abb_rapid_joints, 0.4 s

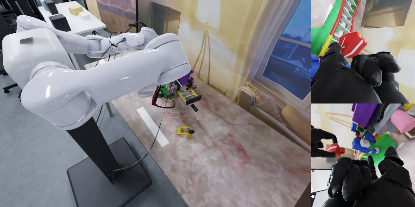R joints 12 -75 -54 -105 -79 26 26, 486 2 169, 67 -29 -68, -40 -92 -1, 40, tips -22 -126 181, -18 -178 185, -18 -134 104, -4 -136 98, 14 -135 95. L joints 34 -71 -33 -87 90 -19 -66, 592 105 273, 8 36 -93, 98 -18 1, 41, tips 3 127 198, 5 180 186, 1 131 108, 14 131 99, 30 132 94. Camera 39 -550 773, 39 54 -75, 81 -59 0
T_ROB_R: MoveAbsJ [11.5,-75.0,-54.0,-104.6,-78.6,25.7,25.8], vmax, fine, tool0;
T_ROB_R: g_MoveTo 39.9;
T_ROB_R: Set_thumb [-21.6,-125.8,181.5];
T_ROB_R: Set_index [-18.1,-177.7,185.5];
T_ROB_R: Set_middle [-17.8,-134.1,104.3];
T_ROB_R: Set_ring [-4.1,-136.1,98.0];
T_ROB_R: Set_little [13.5,-134.6,95.1];
T_ROB_L: MoveAbsJ [34.0,-71.3,-32.6,-87.3,89.5,-19.1,-65.9], vmax, fine, tool0;
T_ROB_L: g_MoveTo 40.6;
T_ROB_L: Set_thumb [2.5,126.8,197.7];
T_ROB_L: Set_index [4.6,180.4,186.3];
T_ROB_L: Set_middle [0.9,130.6,108.2];
T_ROB_L: Set_ring [14.0,130.7,98.6];
T_ROB_L: Set_little [30.2,131.7,94.0];

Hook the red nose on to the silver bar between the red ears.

T_ROB_R: g_MoveTo 42.5;
T_ROB_R: Set_thumb [-21.4,-125.8,181.5];
T_ROB_R: Set_index [-17.8,-177.4,185.3];
T_ROB_R: Set_little [13.6,-134.6,95.3];
T_ROB_L: MoveAbsJ [32.0,-79.6,-29.4,-78.1,92.5,-17.5,-65.0], vmax, fine, tool0;
T_ROB_L: g_MoveTo 27.7;
T_ROB_L: Set_thumb [2.4,126.9,197.7];
